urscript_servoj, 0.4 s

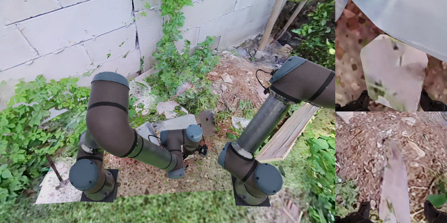R joints 51 -56 101 -147 -78 115, 633 -649 123, 28 4 -96, 45 -89 10, 87. L joints 7 -63 123 -148 -91 -304, 183 -76 54, -3 4 -100, 66 -75 -4, 82. Camera -194 9 1123, 54 3 -84, 3 -100 -2
servoj([0.8960, -0.9752, 1.7713, -2.5699, -1.3639, 2.0116]) # right
rq_move(2) # right
servoj([0.1160, -1.1006, 2.1548, -2.5814, -1.5861, -5.3040]) # left
rq_move(18) # left

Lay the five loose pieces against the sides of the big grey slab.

rq_move(0) # right
servoj([0.1155, -1.1183, 2.1535, -2.5594, -1.5860, -5.3042]) # left
rq_move(84) # left
